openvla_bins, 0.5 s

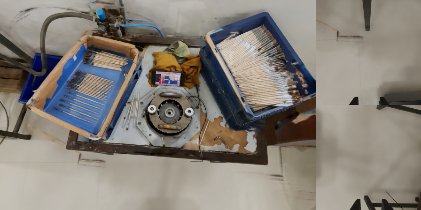R -64 453 472, -29 5 96, -7 -100 3, 17. L -401 386 513, 2 -17 98, 100 6 -1, 17. Base. Camera 886, 1 -29 -96

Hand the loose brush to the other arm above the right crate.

128 128 128 128 128 128 44 128 128 128 128 128 128 41 144 117 127
